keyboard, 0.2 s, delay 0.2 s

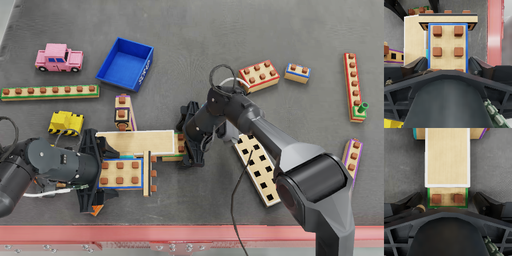R 4 822 383, -39 92 -3, -5 1 100, 84. L -147 737 273, 46 87 21, 4 21 -98, 63. Camera 840, 3 88 47, 100 -3 0

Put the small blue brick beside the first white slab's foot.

R> s1 L> x41
